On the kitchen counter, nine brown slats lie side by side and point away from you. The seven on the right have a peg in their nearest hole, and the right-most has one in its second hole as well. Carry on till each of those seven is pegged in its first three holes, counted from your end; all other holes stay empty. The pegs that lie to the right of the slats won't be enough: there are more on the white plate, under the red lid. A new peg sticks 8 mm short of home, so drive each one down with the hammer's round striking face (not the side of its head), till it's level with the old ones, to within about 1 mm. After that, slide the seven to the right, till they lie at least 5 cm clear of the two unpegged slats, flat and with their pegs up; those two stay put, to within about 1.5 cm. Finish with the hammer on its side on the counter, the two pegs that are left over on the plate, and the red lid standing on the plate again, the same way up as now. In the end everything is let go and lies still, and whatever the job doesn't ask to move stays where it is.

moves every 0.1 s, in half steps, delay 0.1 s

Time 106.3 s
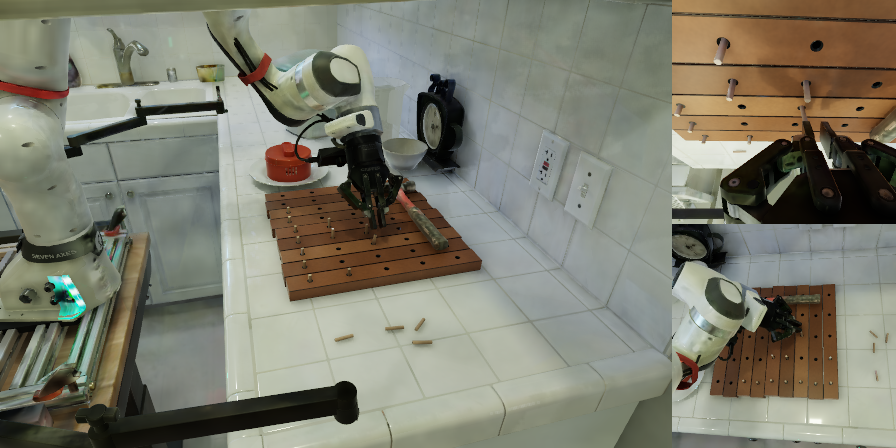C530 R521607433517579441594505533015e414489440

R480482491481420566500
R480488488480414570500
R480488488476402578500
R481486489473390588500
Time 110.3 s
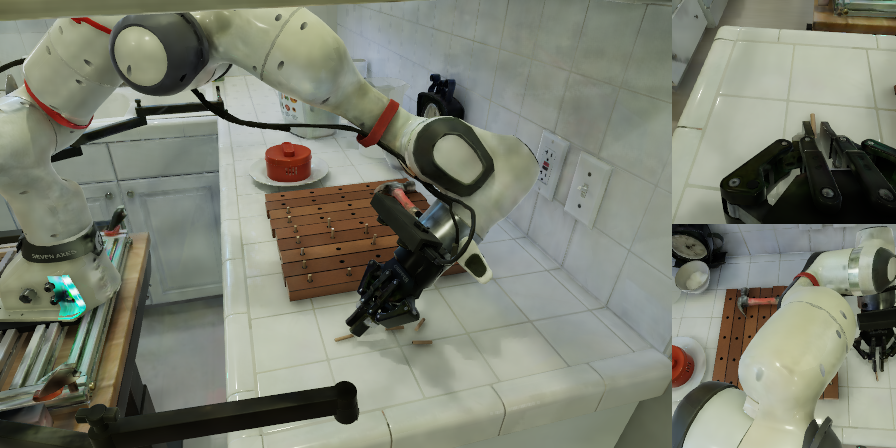C530 R507617374433569472464503593015e446524415

R494498502
R494496502
R496494501
R496494501
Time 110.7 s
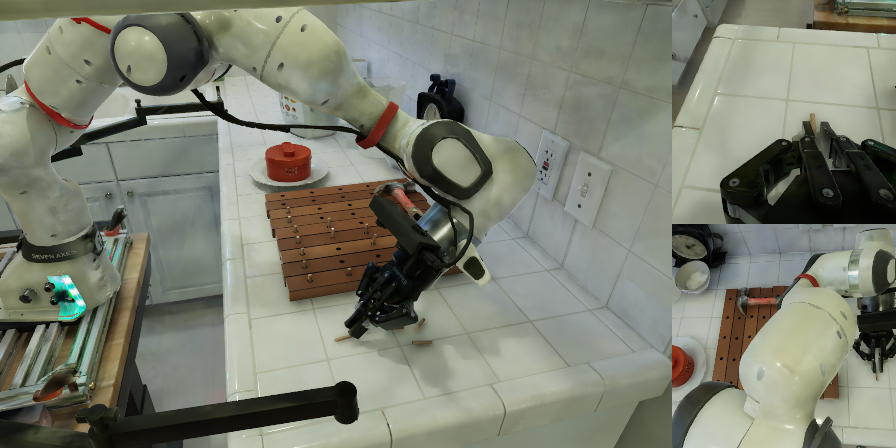C530 R506618374433569472463503593015e446524415

R496492501
R497492503
R497492503
R497496503
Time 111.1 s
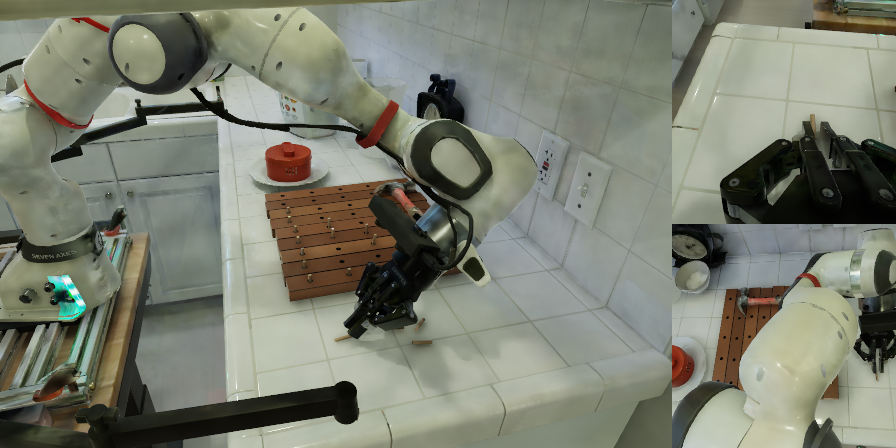C530 R506618374433570473464501593015e445524415

hold
hold
hold
hold
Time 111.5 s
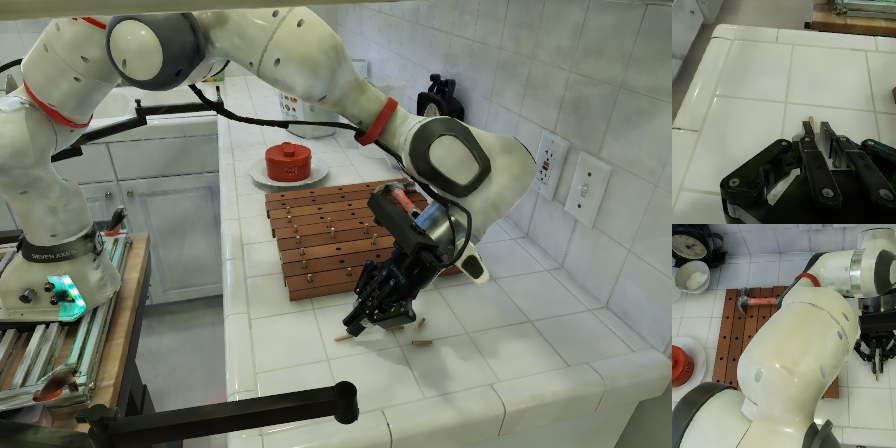C530 R506617374433570473463501593015e445523415

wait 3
R499504498
R496508498
R492512496
R489514496
R489514496
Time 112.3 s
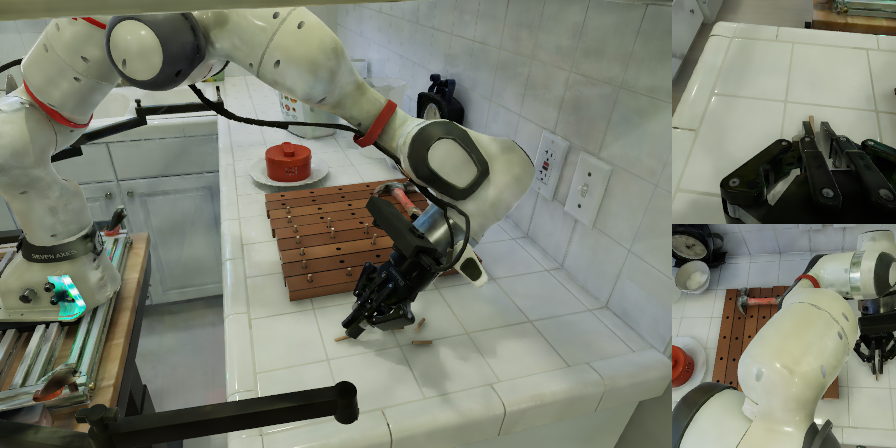C530 R505619374434570473463500593015e445523415

R491510495
R493506495
R496504495
R496502495
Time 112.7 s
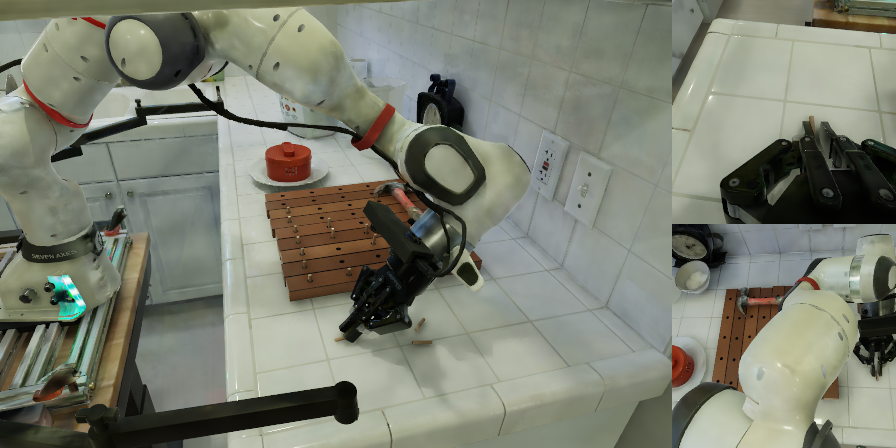C530 R504620374433570473463500593015e445523415

R496502495
R496504495
R496502495
R496502495
R497502497
hold
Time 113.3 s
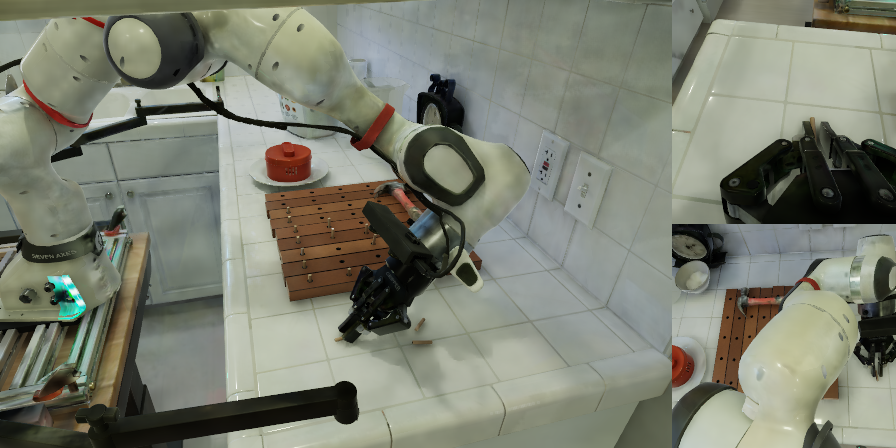C530 R504620374433570473463500593015e445522415

hold
hold
hold
R500502500500502500485
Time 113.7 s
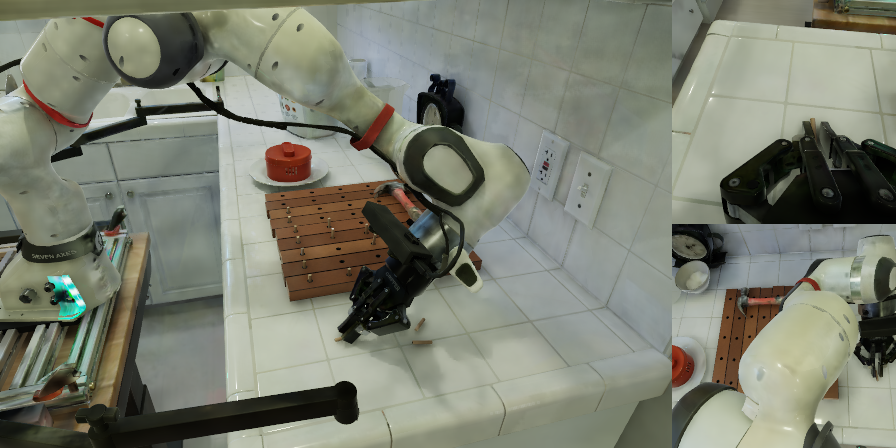C530 R504620374433570473463500593015e445522415

R500502500500500500486
R500502500500500500489
hold
hold
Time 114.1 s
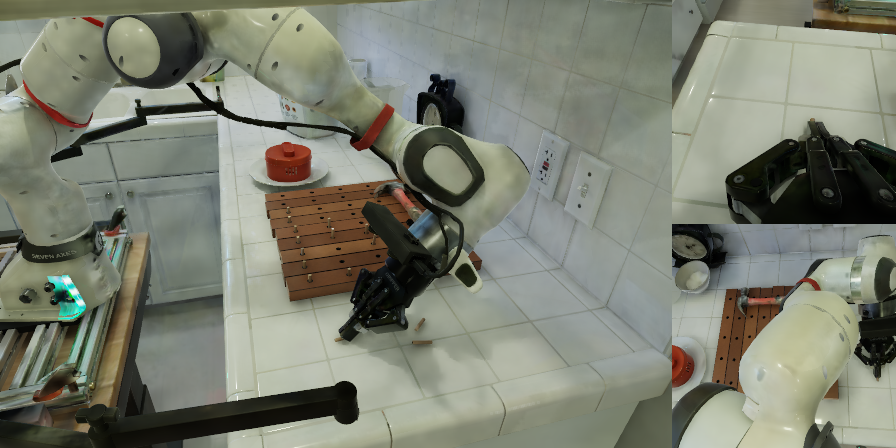C530 R504620373433570474464501593004e444521415

hold
R500490500
R500478500
R491450508505498493497
R480420513512494486497
R463400527521488475497
R444388539531484468497
R423404551537482463497
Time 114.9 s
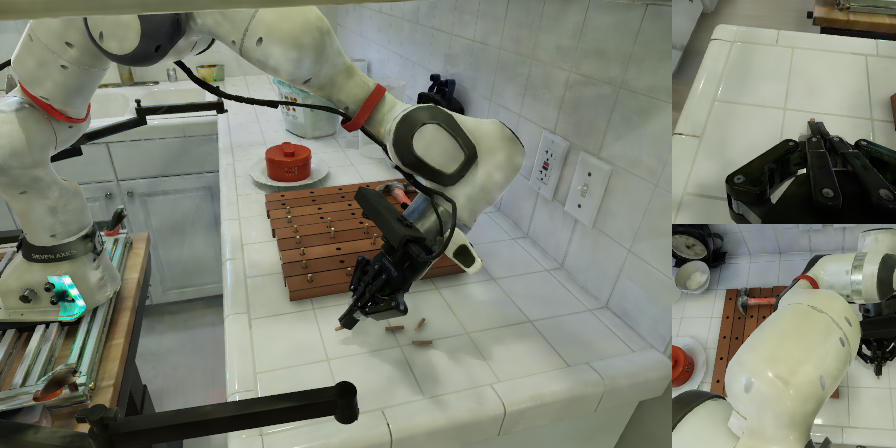C530 R504615374438574474462501593004e441515415

R408426558540480460497
R402454560540478460497
R401474562540478460497
R406484562540478460497
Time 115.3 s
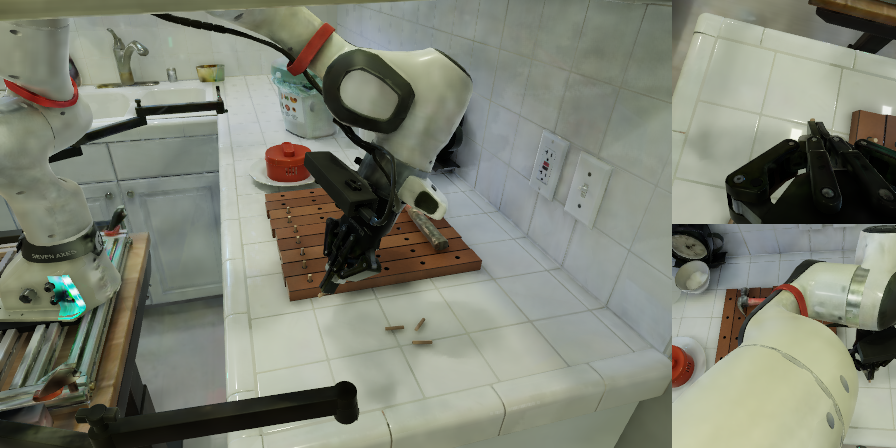C530 R496603381458590485454493588004e418491415

R416486562537478460497
R429484562536478458497
R442482562537476457497
R456482563536476456497
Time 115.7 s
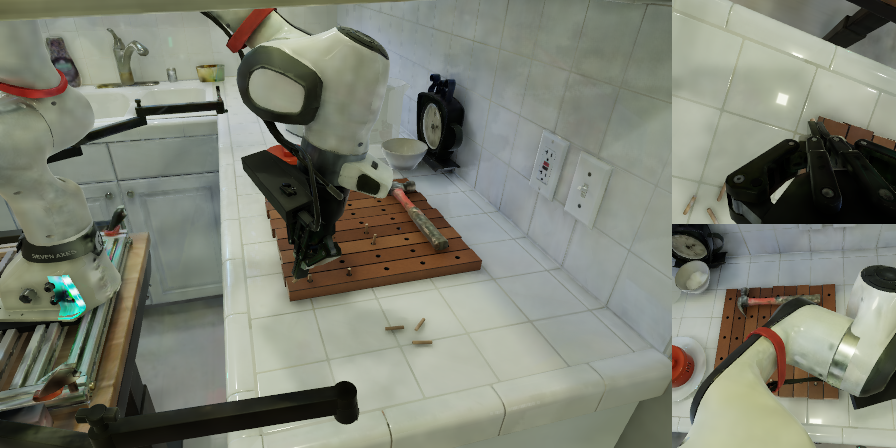C530 R485603390478598500445488582004e399481417

R468482562536476456497
R483482562533476455497
R496482562533476455497
R510482564533476455497
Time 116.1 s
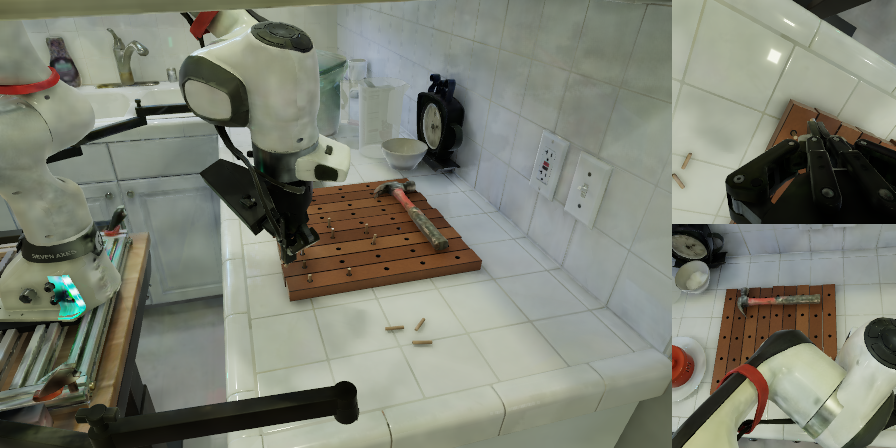C530 R481602399498599516435487575004e385477420

R521482568535476454497
R534484571534476452497
R542484571532476454497
R549486574532476454497
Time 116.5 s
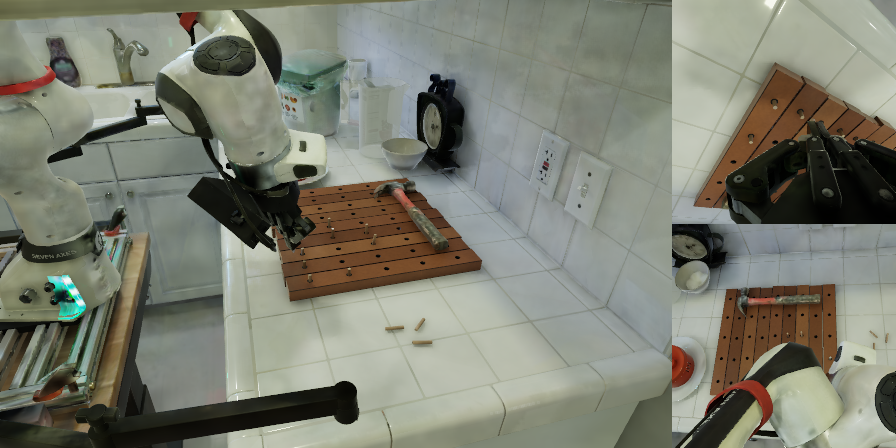C530 R483602409517593534427489567004e380476421

R555486574532476454497
R546488551521480465497
R547502539517482471497
R548510534514484473497
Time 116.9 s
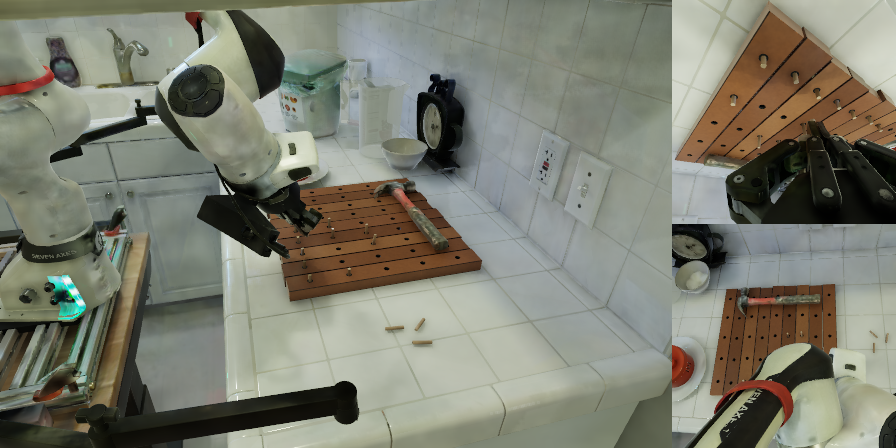C530 R487601419529583548421493561004e380476421

R549514532514484476497
R547520526512486480497
R545518521510486484497
R547514516510488484497
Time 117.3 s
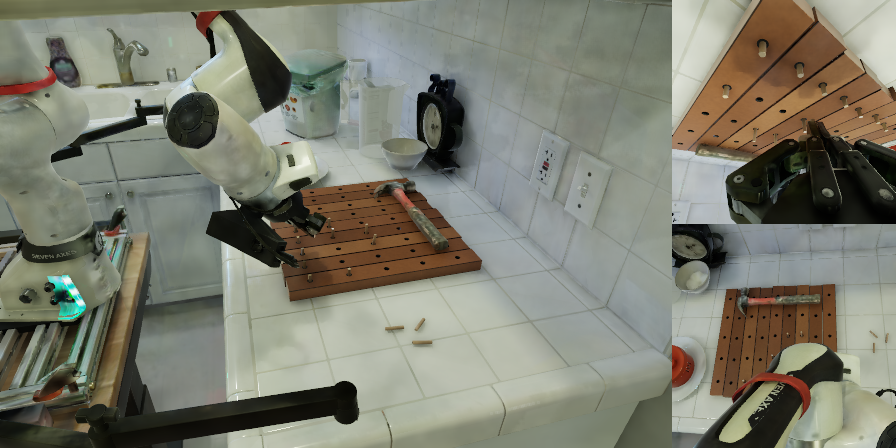C530 R489604423535577553418497558004e384477420

R545508515509488485497
R544504513509488485497
R542498510507490487497
R539498510507490489497
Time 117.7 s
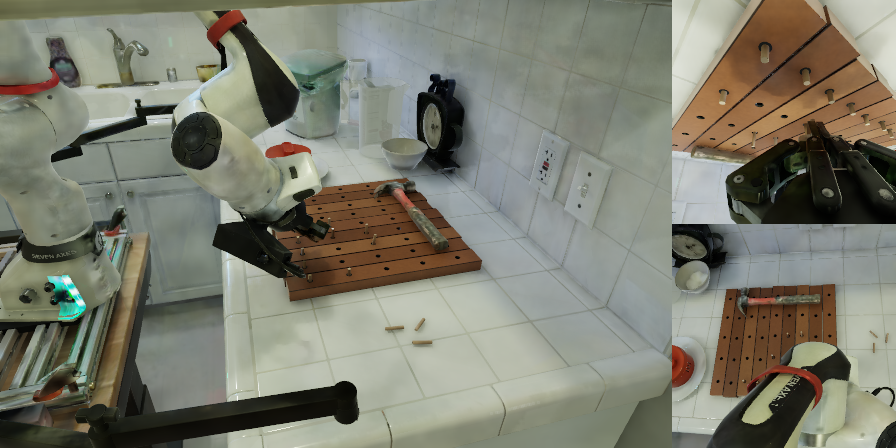C530 R491608424536575556417498556004e389478420

R537500508505492491497
R535502508505492491497
R535498508505492491497
R533494506504492489497
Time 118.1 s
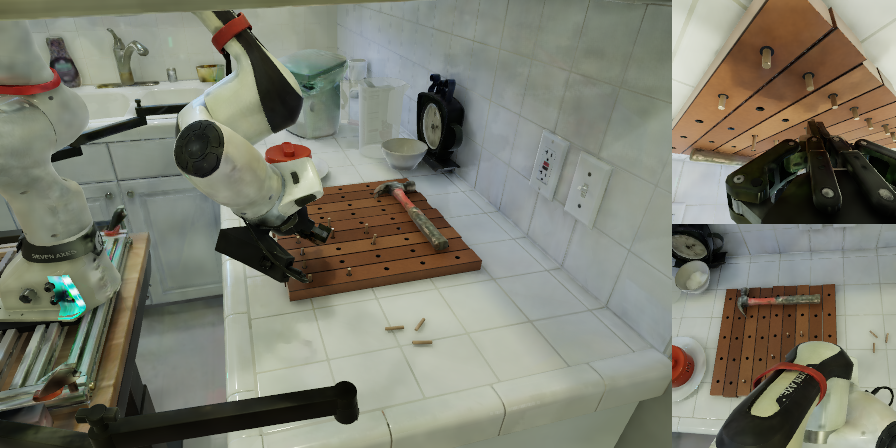C530 R491610425536574556417498556004e392478420

R535490505504492489497
R535488505504492489497
R535486505504492489497
R533486506505492491497
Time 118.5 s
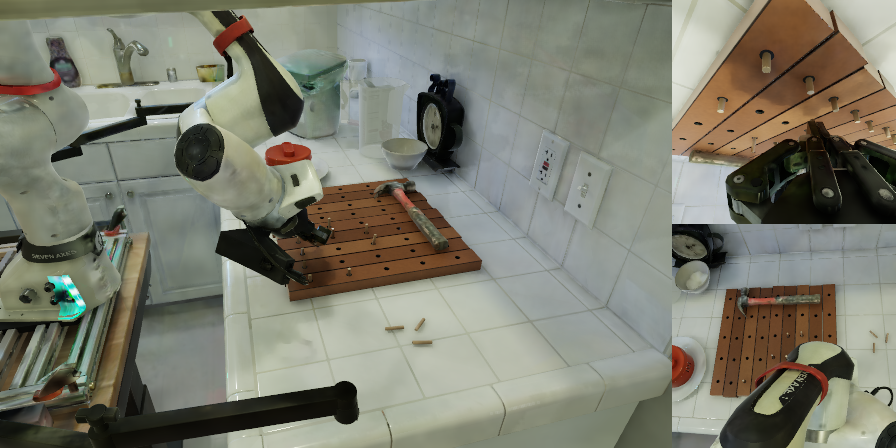C530 R491610425536574557417498556004e392479419

R529490505504494492497
R520496502502496496497
R510500502
hold
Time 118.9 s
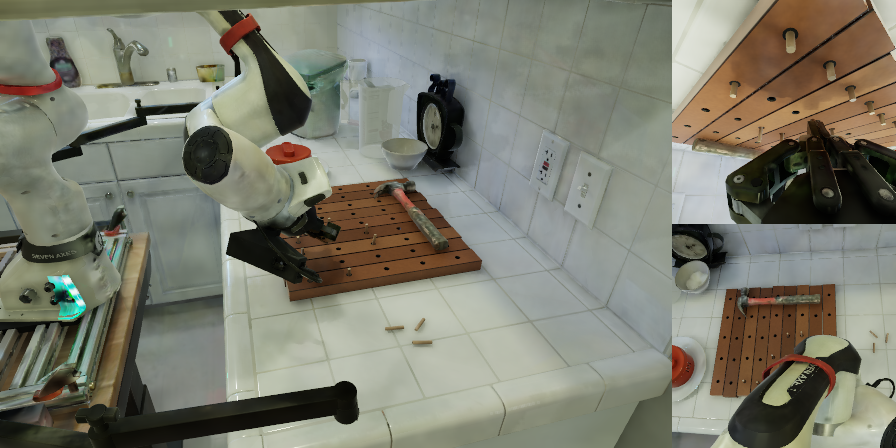C530 R495609425538572559415501553004e395479419

hold
R496498501
R497496500
R497496500
R497496500
R496498501
R496498501
R496498501
R496498501
R503502500
R510508500
R510508500
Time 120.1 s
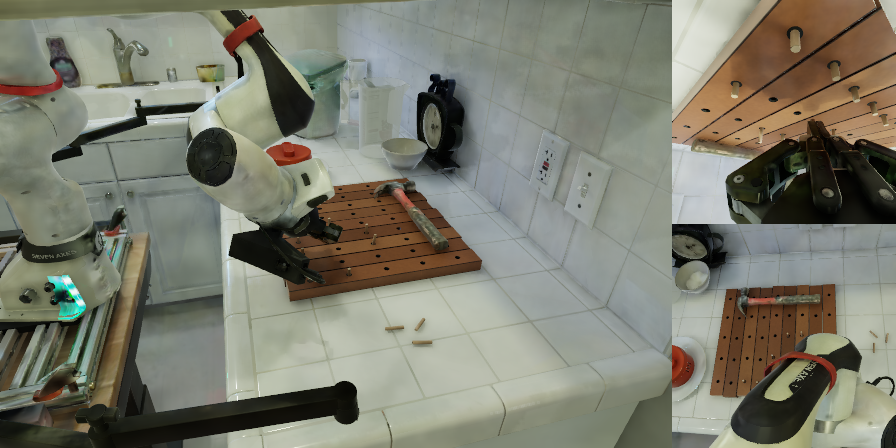C530 R496609425537572559415501553004e396479419

R514512499
R518516501
R523518500
R526520500
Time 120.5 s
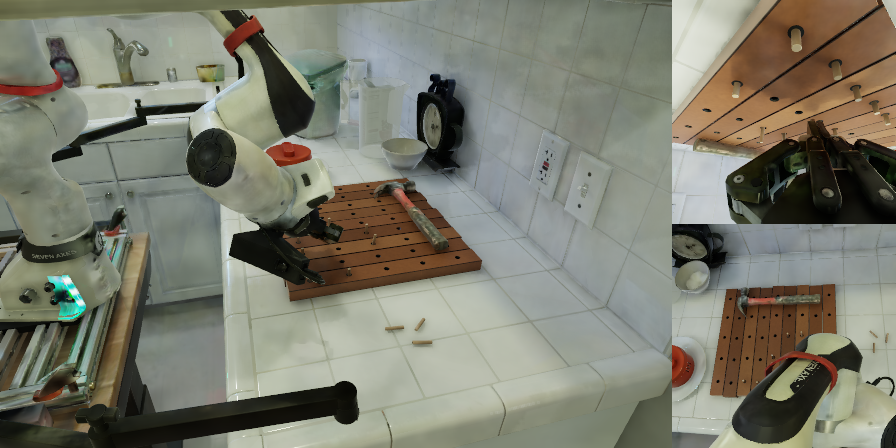C530 R497609425538571559416501554004e396480419

R526522500
R523520500
R520520499
R517516499
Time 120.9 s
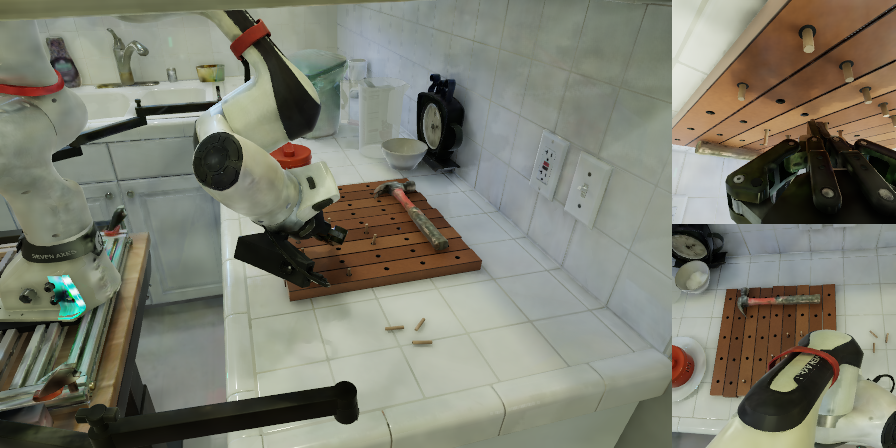C530 R498610425538571559416500554004e398480419

R514514502
R514512502
R511510501
R511510501
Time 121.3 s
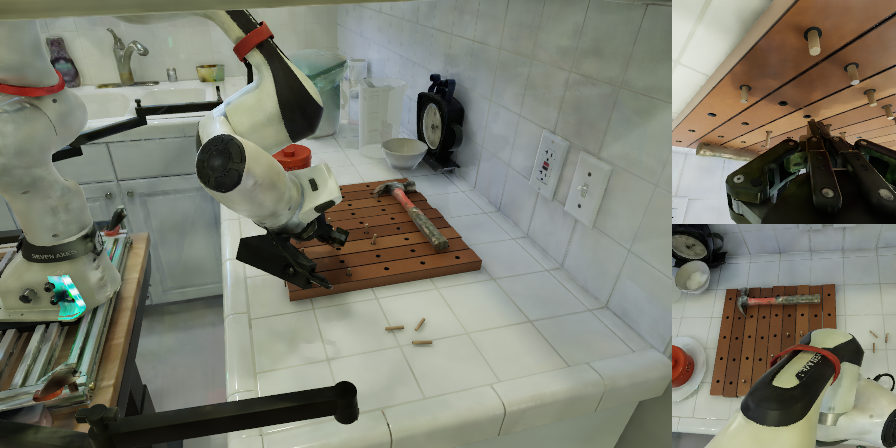C530 R499611425538571559416500554004e399481419

R510510502
R507508502
R504506499
hold
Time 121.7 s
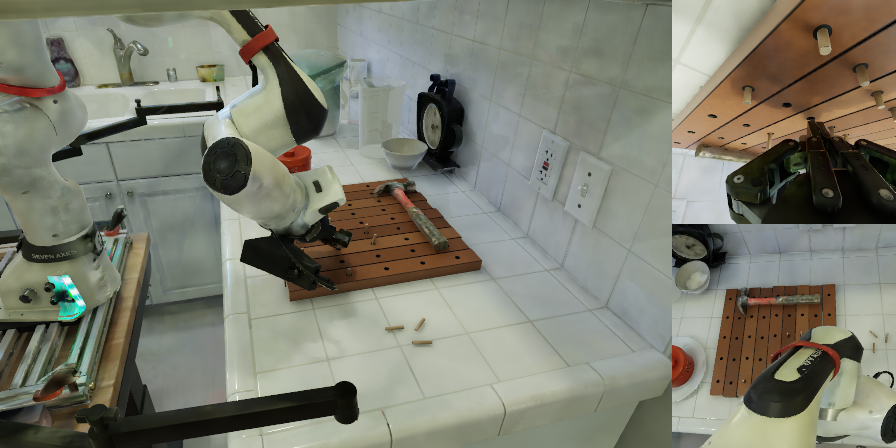C530 R500612426537572559415501553004e401481419

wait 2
R499496498
R499498498
R499498498
R499498498
R497498497
R497498500
hold
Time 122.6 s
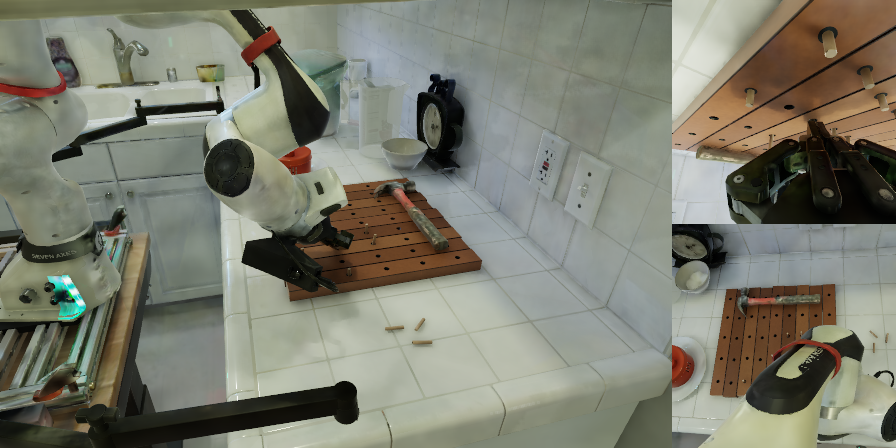C530 R501613425537572559415501553004e402482419

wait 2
R498502501
R500506503
R500508503
R498512501
R493512498
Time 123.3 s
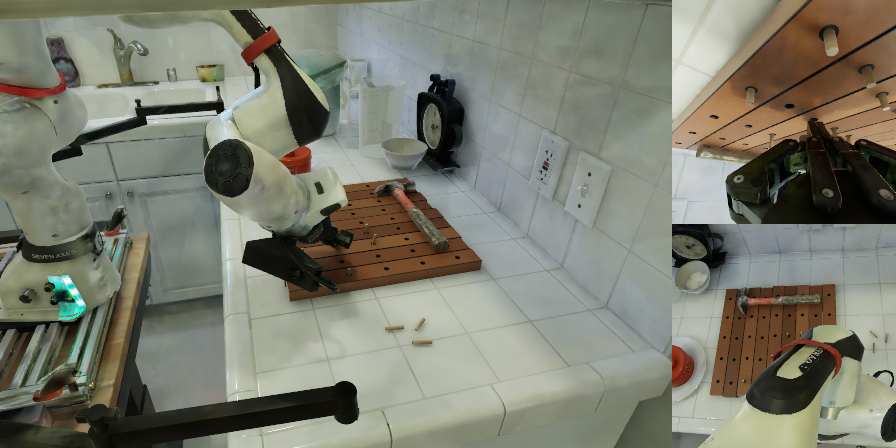C530 R501613426538571559415501553004e402482419

R486514496
R486514496
R489512496
R490508498
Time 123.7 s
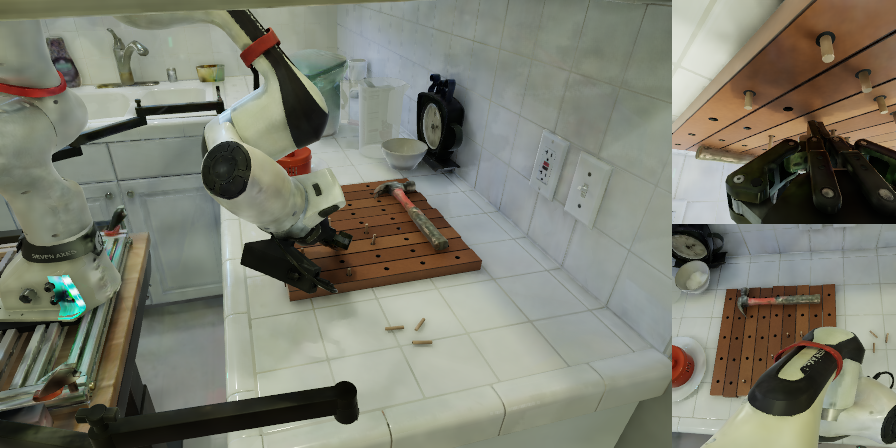C530 R500613425538571559415501553004e402482419

R498506501
R506504501
R507504502
R507504502
R507504502
R506504501
R506504501
R506504501
R507502499
R507502499
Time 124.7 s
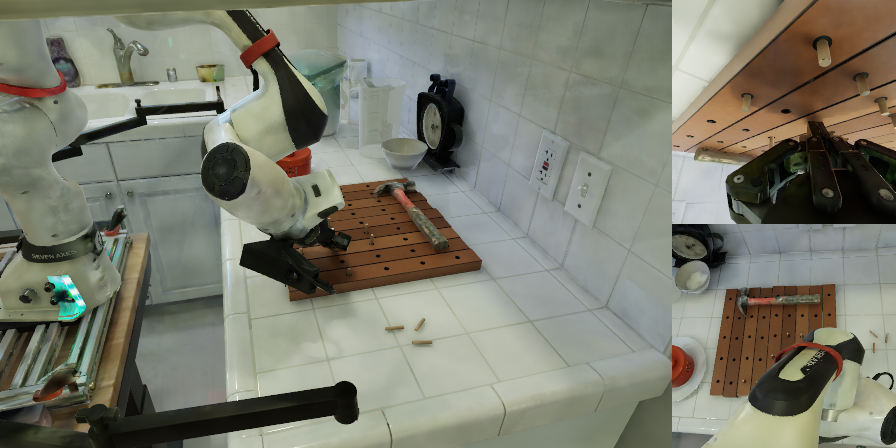C530 R500614425537571559415501553004e402482419

R504502499
hold
hold
hold
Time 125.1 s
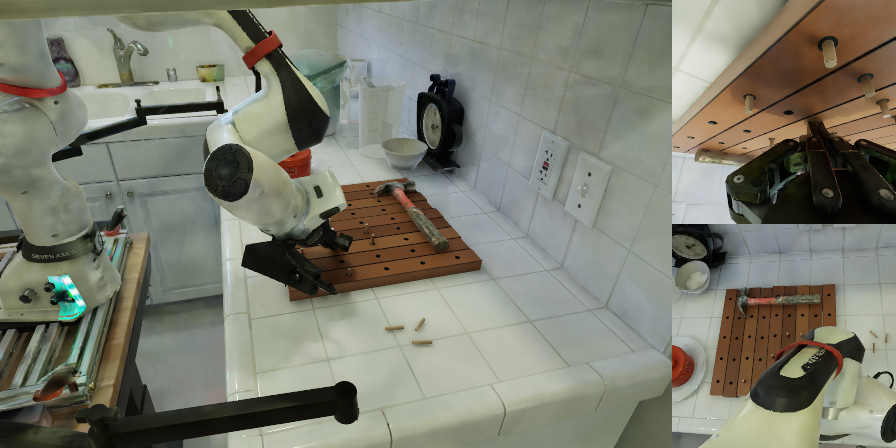C530 R500614425537572559415501553004e403482419

hold
hold
R500498500500500500514
R500498500500500500511
R500498500500500500509
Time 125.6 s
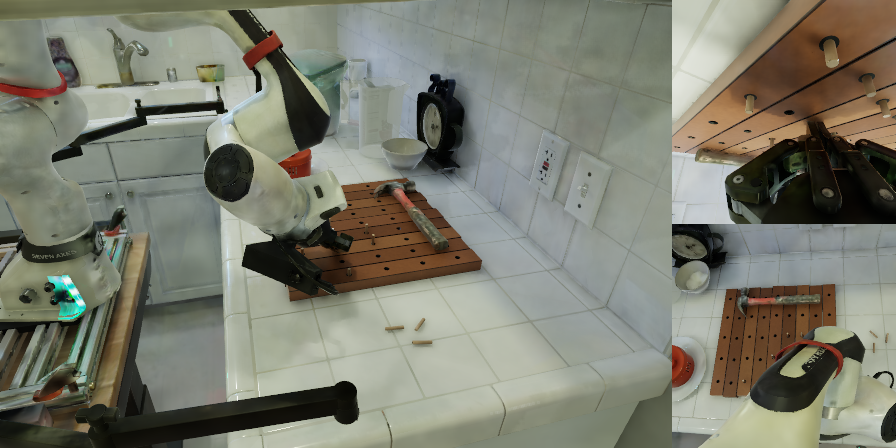C530 R501614425537572559415501553010e403482419

hold
R498486501
R498472501
R497444500
R494418499
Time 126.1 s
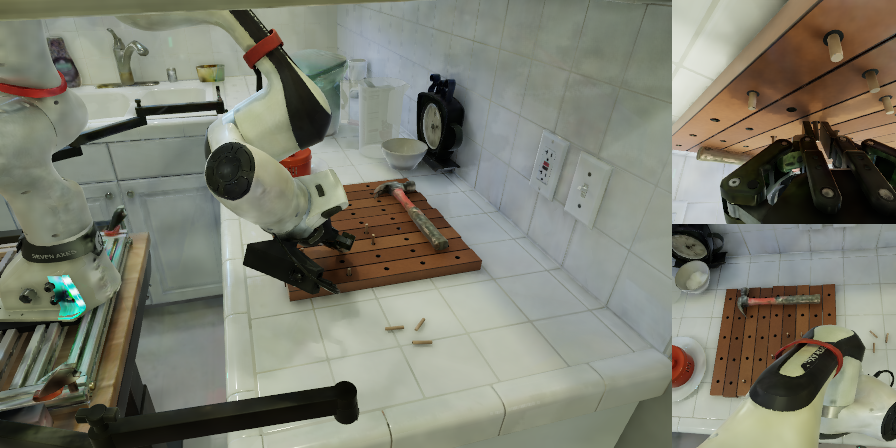C530 R501613425538571559415501553015e402482419

R490428500517532527500
R486446501535564556500
R478470502546586576500
R474490503537566562500
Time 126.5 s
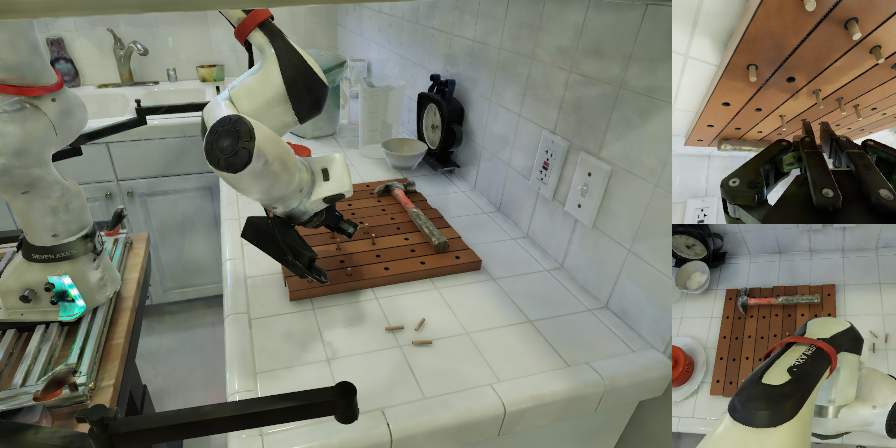C530 R504605425539571558424489564015e397480419

R473496501541572567500
R474498503546584576500
R476496502549594584500
R476496502540572566500
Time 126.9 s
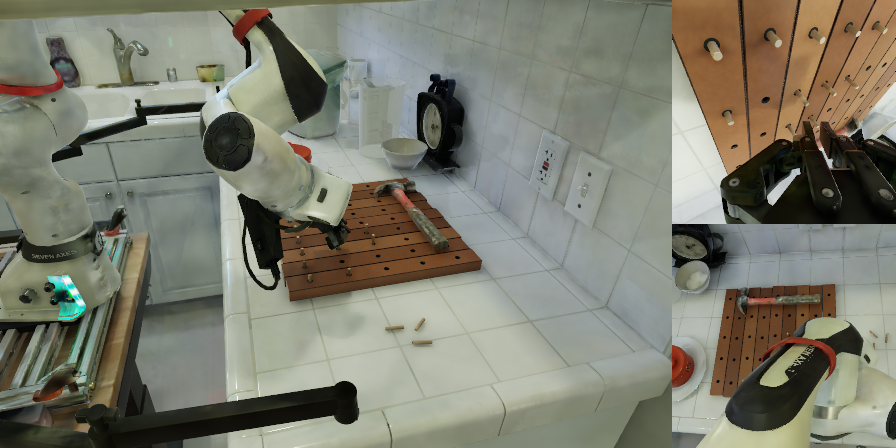C530 R504604425538572558473448581015e397480419

R477496500541576570500
R476496499546586576500
R476496499549594584500
R476496502538572567500
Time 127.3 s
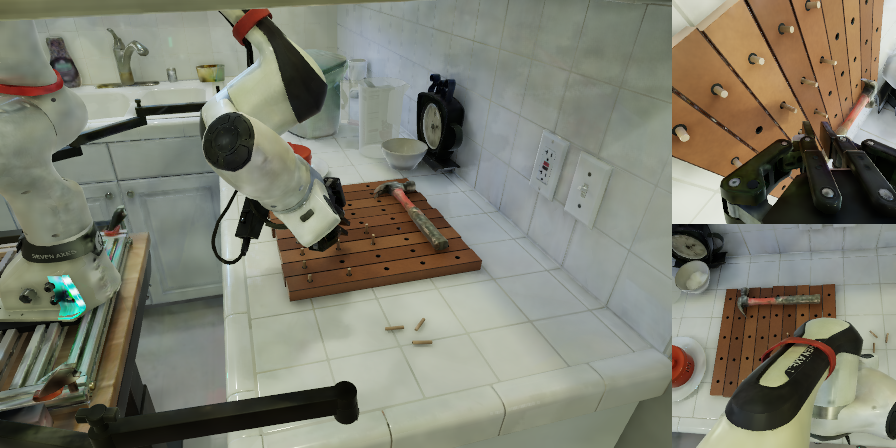C530 R504604425538571559528431566015e397480419

R476496502541576570500
R477496500543582576500
R476496499533566561500
R476496499538572567500
